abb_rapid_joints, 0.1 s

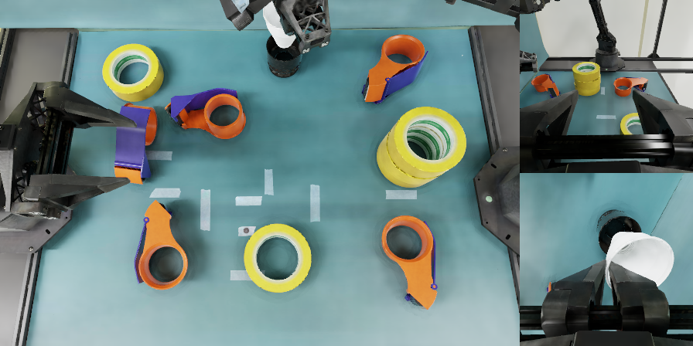R joints -31 28 -22 -5 78 -50, 270 -37 160, 13 5 -99, 93 35 14, 1. L joints -1 -53 67 -1 -11 0, 0 175 300, 1 -100 -6, -100 -1 2, 62. Camera -135 -4 679, 28 4 -96, 1 -100 -4
T_ROB_R: MoveAbsJ [-31.2,27.5,-22.1,-5.1,78.3,-49.8], vmax, fine, tool0;
T_ROB_R: g_MoveTo 0.7;
T_ROB_L: MoveAbsJ [-1.4,-53.1,66.7,-0.8,-10.5,-0.5], vmax, fine, tool0;
T_ROB_L: g_MoveTo 62.4;

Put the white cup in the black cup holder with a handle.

T_ROB_R: MoveAbsJ [-31.5,26.9,-21.4,-4.9,77.4,-50.0], vmax, fine, tool0;
T_ROB_R: g_MoveTo 0.0;
